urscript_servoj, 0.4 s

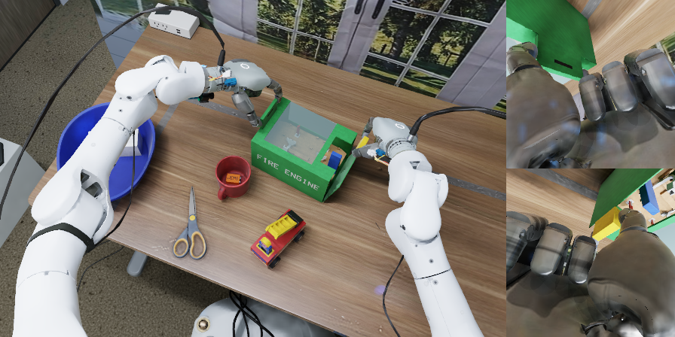R joints -19 -23 -40 -91 -44 -31 40, 689 -47 143, 7 21 -97, -98 21 -3, 36, tips -59 -139 234, -55 -185 235, -23 -142 136, -2 -144 133, 17 -151 126. L joints 2 39 45 -50 27 -38 -28, 692 202 154, -1 -18 -98, 98 -18 2, 68, tips -86 126 221, -89 208 222, -45 148 126, -24 150 123, -4 157 116. Camera 111 14 1034, 43 16 -89, 35 -94 0
servoj([-0.3351, -0.4047, -0.7065, -1.5889, -0.7749, -0.5426, 0.7066]) # right
rq_move(157) # right
set_thumb([-0.059, -0.139, 0.234]) # right
set_index([-0.055, -0.185, 0.235]) # right
set_middle([-0.023, -0.142, 0.136]) # right
set_ring([-0.002, -0.144, 0.133]) # right
set_little([0.017, -0.151, 0.126]) # right
servoj([0.0331, 0.6759, 0.7910, -0.8641, 0.4647, -0.6693, -0.4955]) # left
rq_move(73) # left
set_thumb([-0.086, 0.126, 0.221]) # left
set_index([-0.089, 0.208, 0.222]) # left
set_middle([-0.045, 0.148, 0.126]) # left
set_ring([-0.024, 0.150, 0.123]) # left
set_little([-0.004, 0.157, 0.116]) # left

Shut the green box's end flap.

servoj([-0.3066, -0.3693, -0.7386, -1.5602, -0.7898, -0.5583, 0.7085]) # right
rq_move(255) # right
servoj([0.0302, 0.6750, 0.7905, -0.8584, 0.4654, -0.6675, -0.4943]) # left
rq_move(191) # left
